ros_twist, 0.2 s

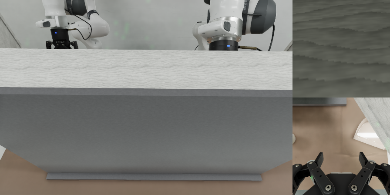R 374 -447 273, 47 0 -88, 0 -100 0, 87. L 772 172 490, 80 -8 -59, -9 -100 0, 77. Camera 1055 -30 879, -60 0 -80, -1 100 1

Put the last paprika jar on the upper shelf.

right_twist: {linear: {x: 0.000, y: 0.000, z: 0.000}, angular: {x: 0.00, y: 0.00, z: 0.00}}
right_gripper: {position: 0.088}
left_twist: {linear: {x: -0.002, y: -0.001, z: -0.007}, angular: {x: 0.00, y: 0.00, z: 0.00}}
left_gripper: {position: 0.036}
